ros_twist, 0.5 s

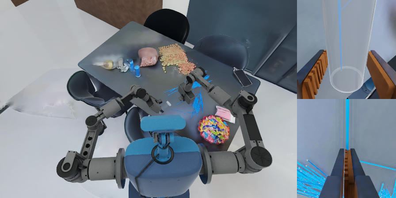R 498 -223 46, 9 -5 -99, 89 45 6, 0. L 421 -41 58, -9 -59 -80, -89 -31 33, 38. Camera -113 48 1114, 51 0 -86, -4 -100 -2

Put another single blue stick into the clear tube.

right_twist: {linear: {x: -0.024, y: 0.062, z: 0.116}, angular: {x: -0.34, y: -0.53, z: 0.12}}
right_gripper: {position: 0.000}
left_twist: {linear: {x: 0.000, y: 0.000, z: 0.000}, angular: {x: 0.00, y: 0.00, z: 0.00}}
left_gripper: {position: 0.026}
